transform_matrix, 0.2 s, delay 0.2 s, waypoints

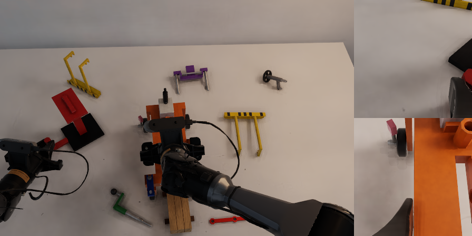R 382 31 110, 65 7 -76, 9 -100 -1, 83. L 432 364 41, 88 -17 -44, -19 -98 0, 16. Camera 15 26 813, 54 -2 -84, -3 -100 0
right matrix: 0.757 0.086 0.648 0.382 0.058 -0.996 0.066 0.031 0.651 -0.012 -0.759 0.110; gripper: 0.083
left matrix: 0.428 -0.192 0.883 0.432 -0.081 -0.981 -0.174 0.364 0.900 0.003 -0.435 0.041; gripper: 0.016

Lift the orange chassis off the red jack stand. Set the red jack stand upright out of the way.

right matrix: 0.761 0.072 0.645 0.380 0.058 -0.997 0.044 0.024 0.647 0.004 -0.763 0.104; gripper: 0.042
left matrix: 0.408 -0.208 0.889 0.435 -0.087 -0.978 -0.189 0.360 0.909 0.000 -0.417 0.043; gripper: 0.000
